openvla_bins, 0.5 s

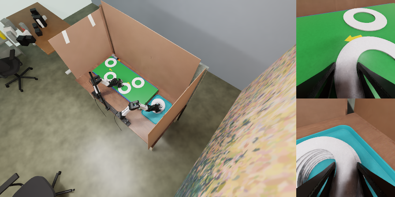R 175 145 2115, 75 2 66, 35 84 -42, 49. L -399 -222 2283, 70 -6 71, 48 77 -41, 50. Camera 2001, 0 -45 -89

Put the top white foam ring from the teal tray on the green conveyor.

117 111 108 125 119 133 121 121 113 106 122 119 132 123
